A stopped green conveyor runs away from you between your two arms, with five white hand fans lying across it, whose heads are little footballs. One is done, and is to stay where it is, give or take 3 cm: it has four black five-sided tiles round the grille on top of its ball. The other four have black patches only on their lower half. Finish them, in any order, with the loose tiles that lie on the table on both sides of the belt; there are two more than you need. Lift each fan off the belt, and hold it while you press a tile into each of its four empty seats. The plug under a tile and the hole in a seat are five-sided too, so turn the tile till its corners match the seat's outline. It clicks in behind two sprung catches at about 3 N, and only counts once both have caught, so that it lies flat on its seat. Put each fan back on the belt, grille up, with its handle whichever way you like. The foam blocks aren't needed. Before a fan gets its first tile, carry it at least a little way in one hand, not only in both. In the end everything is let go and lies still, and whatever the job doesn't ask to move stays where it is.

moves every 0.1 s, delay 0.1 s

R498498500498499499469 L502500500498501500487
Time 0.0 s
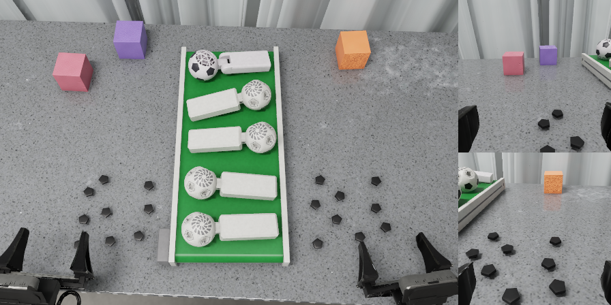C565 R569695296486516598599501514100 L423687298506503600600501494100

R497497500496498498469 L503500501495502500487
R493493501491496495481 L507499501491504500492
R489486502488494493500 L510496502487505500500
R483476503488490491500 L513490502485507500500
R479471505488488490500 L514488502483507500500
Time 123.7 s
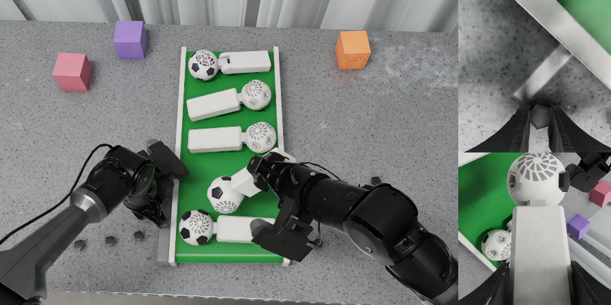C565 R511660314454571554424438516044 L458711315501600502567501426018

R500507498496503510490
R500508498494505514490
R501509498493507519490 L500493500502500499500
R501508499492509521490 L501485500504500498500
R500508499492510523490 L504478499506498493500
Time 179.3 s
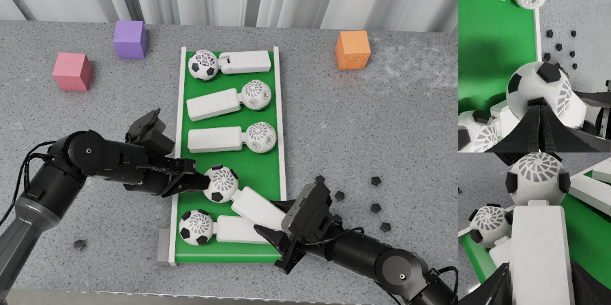C565 R512682303427550546556506583044 L488672314574566511567426494003

R498498499
R498498499
R498498499 L495496498501499499500
R498498499 L489490498503497498500
R498498499 L478481498506494497500
L468472498510491496500
R501501501 L473477500508492497500
R503503501 L480482503510497499540
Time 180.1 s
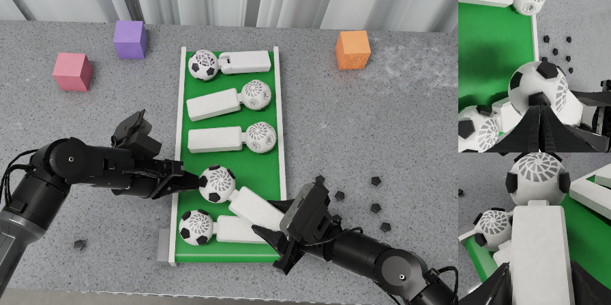C565 R511681302426549545555505584044 L483666313575563520565425492003

R502503501 L485488505511501500540
R500503502500498499490 L488490510515505501540
R498503504501496497490 L492490514518509502524
R494503509502491495490 L495491516520512502511
R490502512503487493490 L496491519521513503500
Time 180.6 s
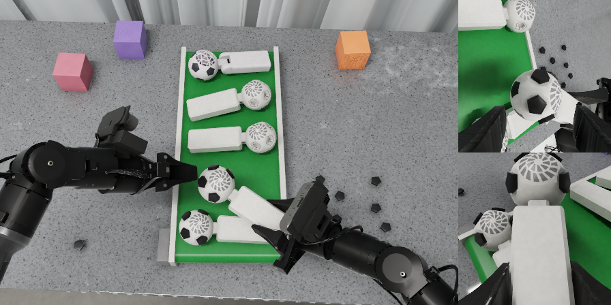C565 R511681303425550544552503586044 L481663315576560524565429473058

R488501516505483493490 L496492521521512503500
R487500518505480494490 L496492521521512503500
R488499519506479495490 L496492521522512503500
R489498518507478497490 L496491520522513502500
R492496517508477500490 L496491520522513502500
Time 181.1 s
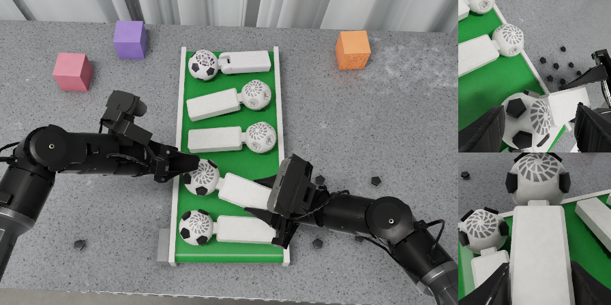C565 R507681313422554530529489595044 L481663322578557524559443443058

R494494516508477502490 L496491520522512502500
R496493513507479504490 L496494520522512503500
R496491508507481505490 L496496521522513503500
R497496503503485505490 L496499522522513503500
R497501499499488505490 L496502522522514503500
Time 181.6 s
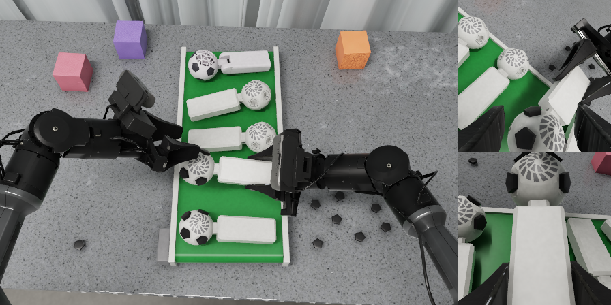C565 R506681323417553518506476597044 L482664330580555523547465419058

R497507494495491505490 L496505522522514502500
R496509490492494505490 L497508522521515502500
R496503488493495505490 L497510522521515502500
R496497487494496505490 L497511521521515502500
R496494486495496506490 L496511519522516501500
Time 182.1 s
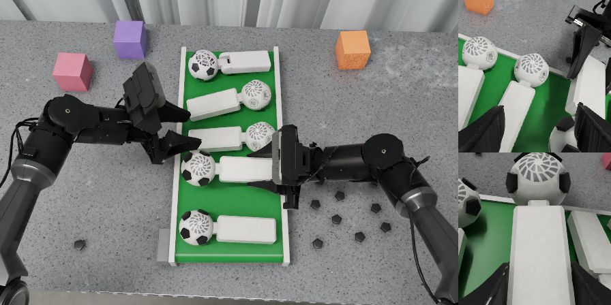C565 R507686325417554513502479598044 L483672339582554519529489405058

R496492485496496506490 L495510519522516500500
R496492485496496506490 L495508517521514499500
R496493485495496505490 L495505514520513499500
R496493487496496504490 L498504509515511498500
R498494490497497503490 L499504507511509498500
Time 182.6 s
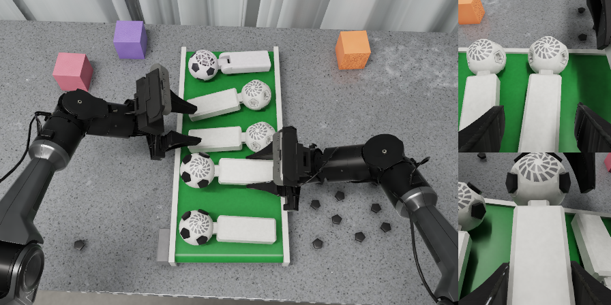C565 R506686323415552510500482598044 L483683347583553515509513401058

R499496494498499502490 L501504504505506497500
R500497497 L503503501501505497500
R500504498498500500490 L502495498501503497500
R500511499496500500490 L499487497502502497500
R500518500494500499490 L499482496503502496500
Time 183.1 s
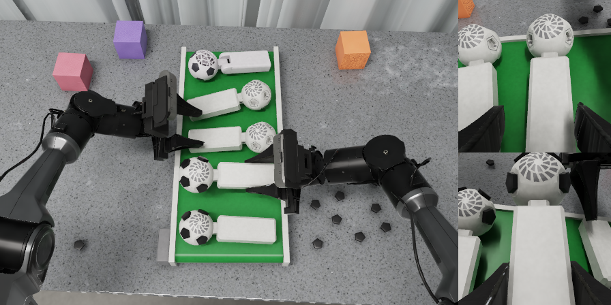C565 R506685321414550508500484599044 L484690349583554511505513401058

R500524501492500498490 L498481496503502496500
R500526501492500498490 L498481496503502496500
R500525500492500498490 L498481496503501496500
R500522500494500498490 L498483495502501497500
R500518500494500498490 L499486495502501498500
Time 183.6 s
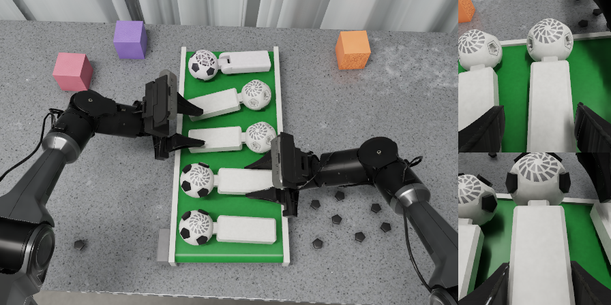C565 R506693321415552504500493600044 L485688348584552511504514401058

R500516500495500498490 L498491497
R500515500496500498490 L498496499
R500514499496499498490
R500515499496499498490
R500515498496499499490
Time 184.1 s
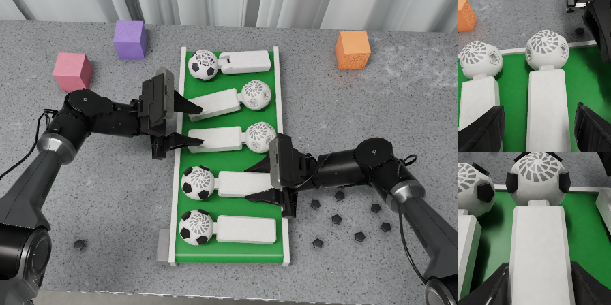C565 R506696321415553502500497600044 L485686348585551511504515401058

R500512498497499499490
R500509498
R500506499
R500505499
R500505499
R500504499
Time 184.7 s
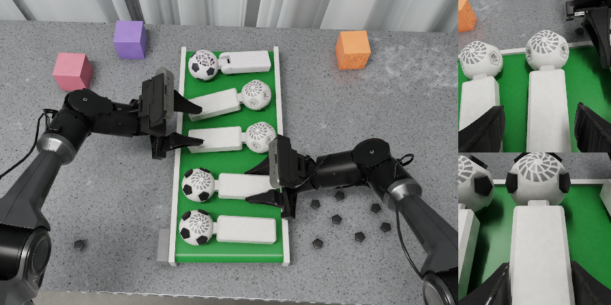C565 R506699321416554500500499600044 L485685348585551511504516401058

R500503499
R500502499
hold
hold
hold
R500500499500500500515 L502504500498500502500
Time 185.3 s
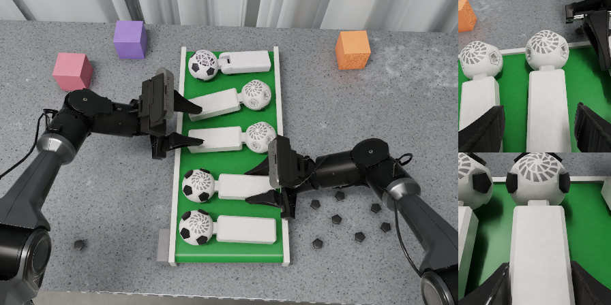C565 R506699321416554500500500600044 L485685348585551511504516401058

R500500499500500500515 L503507500497500504500
R500500499500500500514 L505510500496500508500
L507514500495500511500
L510519501495500511500
L510523502494499511500
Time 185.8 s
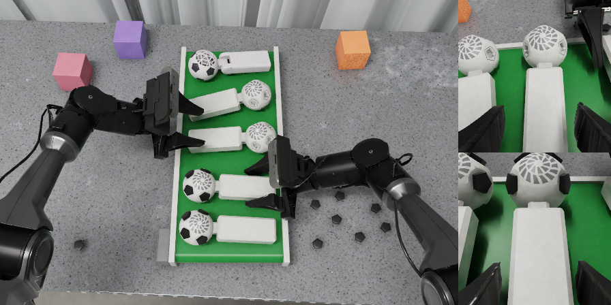C565 R506699321416554500500500600058 L486687347581558509503511401058

R501494499502500500500 L509526503495500508500
R503488499503501500500 L509526504495500506500
R506480500506502501500 L507525504496501504500
R510475500507503501500 L506523504497500504500
R515471501508505501500 L505521504497500504500
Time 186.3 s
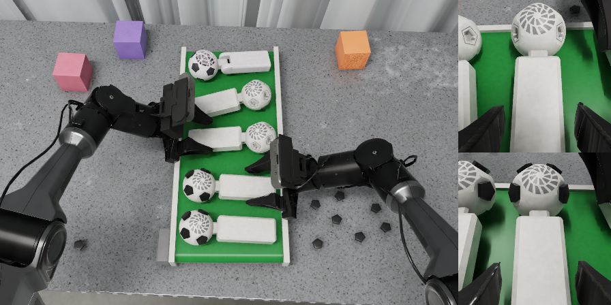C565 R507694321415553504501494600058 L489696347577563503501503400058

R519469500508506501500 L505520503498501504500
R518478498503507499500 L503515503499501503500
R515489497497507497500 L502509503
R514502495489508494479 L501505503
R515509495485510491479 L501504502
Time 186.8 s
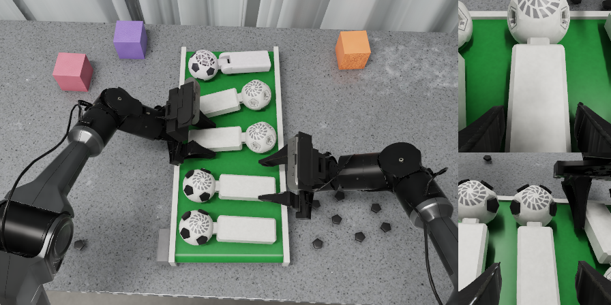C565 R512686319416553511507491599049 L490699347577564501501500400058

R517511495482512490489 L501504502
R518511497482514489500 L501505502
R519510499483515488500 L501504502
R520509501484517488500 L500503501
R521508502485518488500
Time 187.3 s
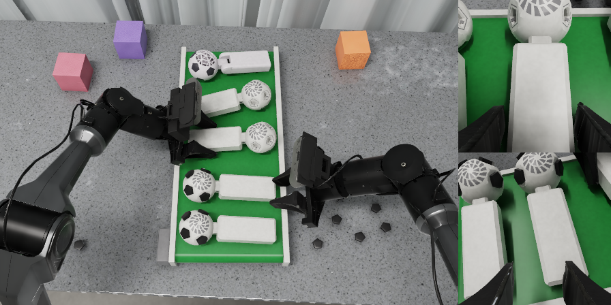C565 R519690315427568507522514597038 L490700347576565501500501400058

R521507503487519488500
R522507504488520488500
R522507506489520488500
R522508506490521487500
R522509506491521487500
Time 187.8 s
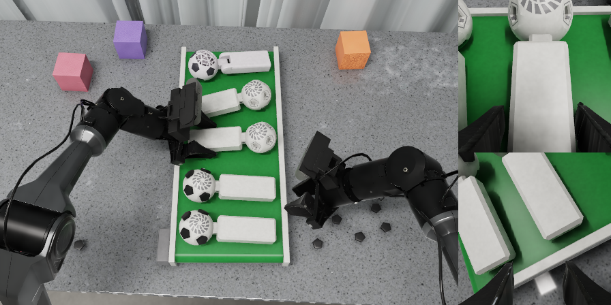C565 R527693312440580507547528584038 L490701347575566501500501400058

R522509506492522487500
R522509506493522487500
R522510506494522487500
R522510506495522487500
R523510507496523486500
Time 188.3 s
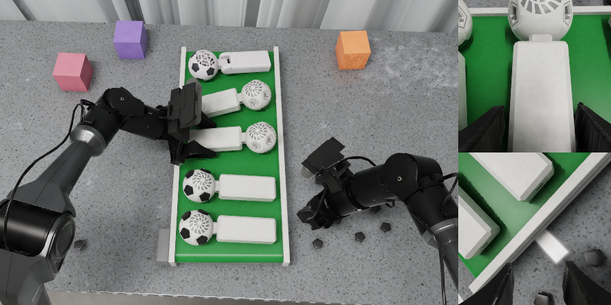C565 R535696309456590506571531563038 L490701347575566501500501400058

R523511507497523486500
R524511508498524486500
R525511508500524486500
R526510510502524486500
R527509512503524486500
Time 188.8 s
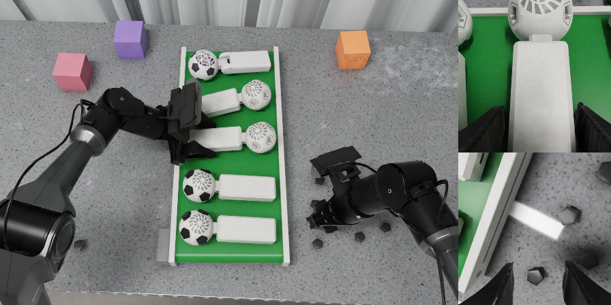C565 R542700306473596507591523536038 L490701347575566501500501400058

R527507514505523486500
R526505515506522486500
R520503516507514489500
R517506517506510491500
R515508517506507491500
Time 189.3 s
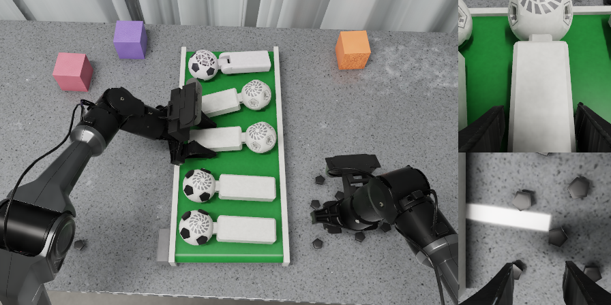C565 R548701305487599510599512511038 L490701347575566501500501400058

R514509517505506491500
R512511517504504492500
R510512518503502493500
R509514517503500493500
R510515517502499493500
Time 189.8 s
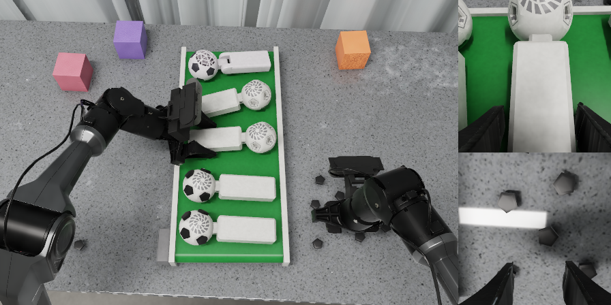C565 R549703305491599508600509505038 L490701347575566501500501400058

R509512517504499493500
R509509518505499494500
R509506518506499494500
R509506518506499494500
R509506518506499494500
R508506518506499495500
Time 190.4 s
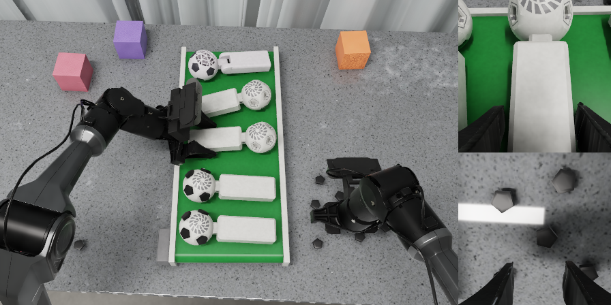C565 R550705305493600506600507505038 L490701347575566501500501400058

R507504516505499496500
R505502512504499497500
R504501507503499498500
R502499504
hold
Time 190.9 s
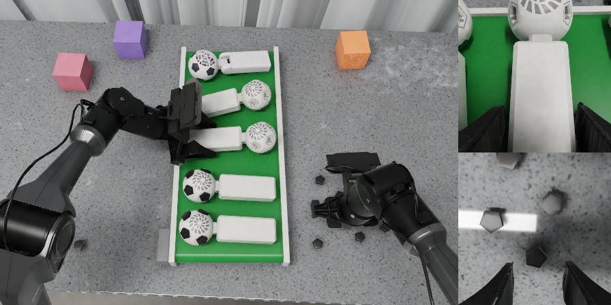C565 R551706309497599511600503506038 L490701347575566501500501400058

hold
hold
L500500500500500500460
L500500500500500500460
L500500500500500500460
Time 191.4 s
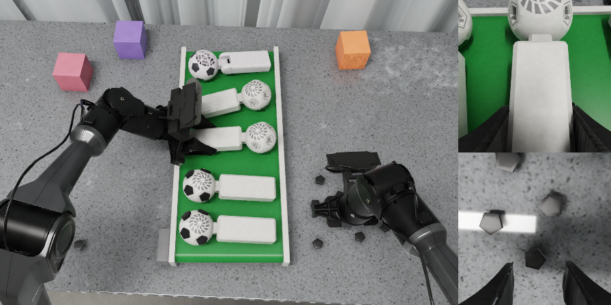C565 R551706310497599511600503506038 L490701347575566501500501400044

L500500500500500500460
L500500500500500500460
L500500500500500500460
R499502500499499499500
R499504500498497499500
R499507501496497498500 L500492501502500499490
R498510501495496498500 L500484501504500499490
R498510501495497498500 L500472501507500498490
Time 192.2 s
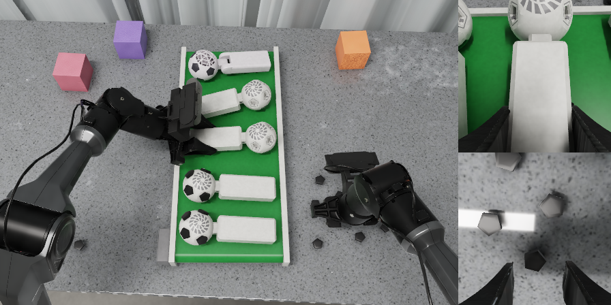C565 R551708310498600509600501508038 L490700347575566501500501400044

R499509500495498498500 L501461501510500497490
R499509500496499499500 L501459499513501499490
R499508500496499499500 L501462497515502501490
R499507500496499499500 L500472494517504506490
R499507500497499499500 L500479492519505509490
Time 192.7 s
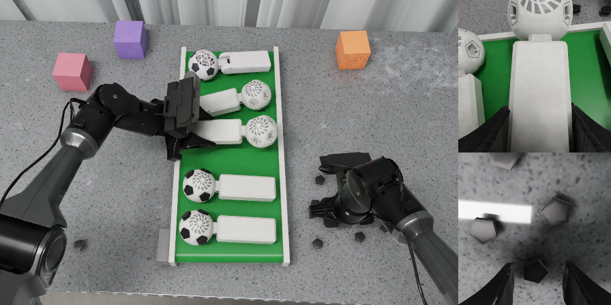C565 R551712310500600504600500509038 L490689346574566507496516401044

R499506500497499499500 L499483492520506511490
R499505500497499499500 L497485493521506512490
R499503500 L496484495521505512490
R499503499 L495483496522505512490
R500503498 L495481498523505511490
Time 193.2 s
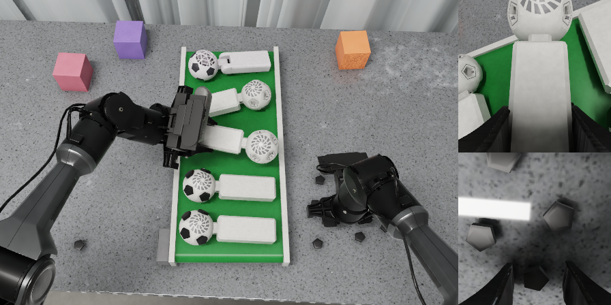C565 R551713310500600502600499509038 L490684340564575516479537410044

R500503498 L495480499524505511490
R500503498 L495479500524505511490
R500502498 L496479501524505510490
R500502498 L496479501524505510490
R500502498 L497480501525505510490
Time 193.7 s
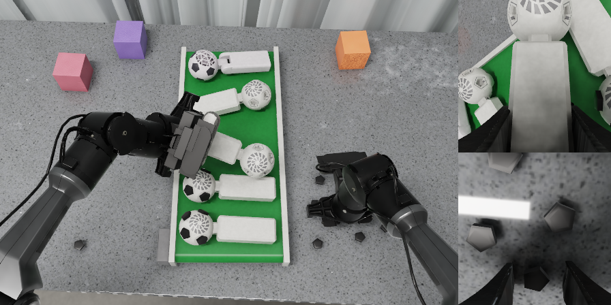C565 R551713310501600502600499510038 L489678335555579529460555426044

R500502498 L498480501525506510490
R500502498 L499480501526506510490
R500502498 L500480501526507509490
R500502498 L500480501526507508490
R500502498 L501479501527508508490
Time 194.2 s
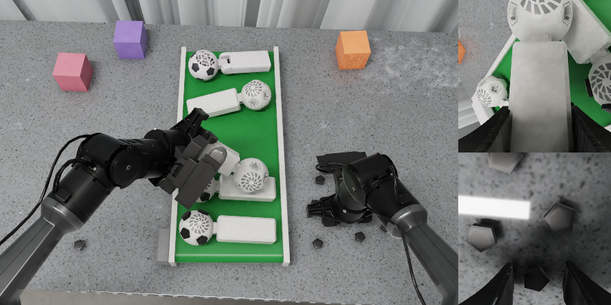C565 R551713310501600502600499510038 L488673329548578541441563449044

R500502498 L503477501527509508490
R500502498 L504476502527508507490
R500502498 L504477504525507505490
R500502498 L504478506522506503490
R500502498 L505479508519505501490
